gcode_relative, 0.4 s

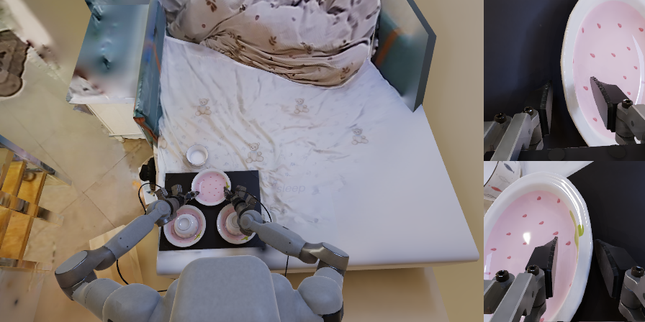R 528 18 37, 69 35 -63, -10 -82 -56, 36. L 505 185 33, 47 -40 -79, 25 -80 55, 35. Camera 60 -20 1367, 43 -3 -90, -4 -100 1

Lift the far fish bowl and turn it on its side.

T1 G91 G1 X-26.2 Y-14.5 Z31.8 A3.8 B0.3 C1.2 S51.3
T2 G91 G1 X-8.2 Y13.6 Z24.8 A1.0 B-0.6 C-0.6 S36.4
